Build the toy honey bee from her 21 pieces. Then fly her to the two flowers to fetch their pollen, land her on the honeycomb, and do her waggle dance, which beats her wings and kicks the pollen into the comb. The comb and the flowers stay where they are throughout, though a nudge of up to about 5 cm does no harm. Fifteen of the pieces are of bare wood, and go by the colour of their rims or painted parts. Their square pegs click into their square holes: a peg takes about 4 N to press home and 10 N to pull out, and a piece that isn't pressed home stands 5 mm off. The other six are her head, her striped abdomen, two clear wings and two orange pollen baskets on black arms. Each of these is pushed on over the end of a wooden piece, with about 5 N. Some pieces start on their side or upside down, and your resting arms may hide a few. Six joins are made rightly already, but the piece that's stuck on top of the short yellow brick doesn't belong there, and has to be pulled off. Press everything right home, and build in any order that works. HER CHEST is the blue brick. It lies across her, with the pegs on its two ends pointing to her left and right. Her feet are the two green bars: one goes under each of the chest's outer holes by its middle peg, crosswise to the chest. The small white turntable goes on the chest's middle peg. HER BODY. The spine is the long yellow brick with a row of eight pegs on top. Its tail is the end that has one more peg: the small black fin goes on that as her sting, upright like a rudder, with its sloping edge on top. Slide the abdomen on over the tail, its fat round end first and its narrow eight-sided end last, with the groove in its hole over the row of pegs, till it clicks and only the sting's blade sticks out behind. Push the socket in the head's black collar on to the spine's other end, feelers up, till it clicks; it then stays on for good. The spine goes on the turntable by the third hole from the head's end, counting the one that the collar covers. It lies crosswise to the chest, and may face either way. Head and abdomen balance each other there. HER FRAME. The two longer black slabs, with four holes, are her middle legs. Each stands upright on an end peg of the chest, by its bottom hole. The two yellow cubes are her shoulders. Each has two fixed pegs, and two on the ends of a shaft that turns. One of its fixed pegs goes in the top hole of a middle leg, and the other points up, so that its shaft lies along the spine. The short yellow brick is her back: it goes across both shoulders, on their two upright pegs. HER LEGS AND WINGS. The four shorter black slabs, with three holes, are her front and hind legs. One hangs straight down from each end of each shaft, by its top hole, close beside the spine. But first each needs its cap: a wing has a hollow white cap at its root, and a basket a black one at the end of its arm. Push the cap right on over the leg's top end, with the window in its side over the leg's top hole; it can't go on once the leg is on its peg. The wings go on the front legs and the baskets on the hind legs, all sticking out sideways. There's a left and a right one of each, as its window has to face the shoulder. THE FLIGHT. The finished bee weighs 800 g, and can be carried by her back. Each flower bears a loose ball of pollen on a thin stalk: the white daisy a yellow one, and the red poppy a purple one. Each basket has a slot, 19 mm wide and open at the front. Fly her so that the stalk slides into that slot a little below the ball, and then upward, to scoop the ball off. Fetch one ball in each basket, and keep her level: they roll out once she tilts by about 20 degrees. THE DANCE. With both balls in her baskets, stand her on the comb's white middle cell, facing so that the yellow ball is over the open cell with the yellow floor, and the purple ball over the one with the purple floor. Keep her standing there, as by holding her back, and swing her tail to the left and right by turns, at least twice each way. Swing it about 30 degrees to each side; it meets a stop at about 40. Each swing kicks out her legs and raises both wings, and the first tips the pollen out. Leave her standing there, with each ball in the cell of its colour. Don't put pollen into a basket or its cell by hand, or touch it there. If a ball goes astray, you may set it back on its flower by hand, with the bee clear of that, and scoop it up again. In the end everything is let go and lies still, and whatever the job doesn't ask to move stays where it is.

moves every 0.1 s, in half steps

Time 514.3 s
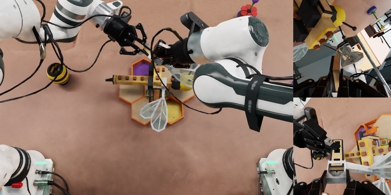C569 R507674352443578527576562480039e627591260 L503685364580526446559450564016e399605313

R498524528496498506490 L516474468498510496490
R500524528492502502490 L522466458498512494490
R502526530488504500490 L526460450496512494490
R502528532490504502490 L530454442496514492490
